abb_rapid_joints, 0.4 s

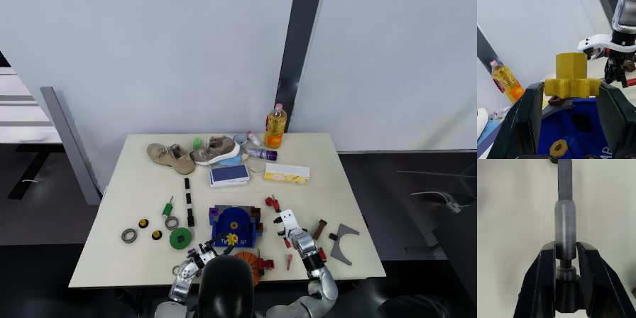R joints -50 -56 24 3 57 70 -4, 375 -221 48, 61 6 -79, 37 -91 21, 16. L joints -3 10 -8 -31 8 -6 -37, 257 9 168, 60 -77 22, -62 -62 -48, 40. Camera -84 -17 987, 66 2 -75, 7 -100 3
T_ROB_R: MoveAbsJ [-50.4,-55.9,23.8,2.9,57.0,69.7,-3.7], vmax, fine, tool0;
T_ROB_R: g_MoveTo 15.6;
T_ROB_L: MoveAbsJ [-2.8,10.5,-8.3,-31.4,7.7,-6.5,-37.1], vmax, fine, tool0;
T_ROB_L: g_MoveTo 39.5;

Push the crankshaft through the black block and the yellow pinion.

T_ROB_R: MoveAbsJ [-50.7,-66.0,37.3,2.0,41.0,48.2,21.0], vmax, fine, tool0;
T_ROB_R: g_MoveTo 0.0;
T_ROB_L: g_MoveTo 0.0;
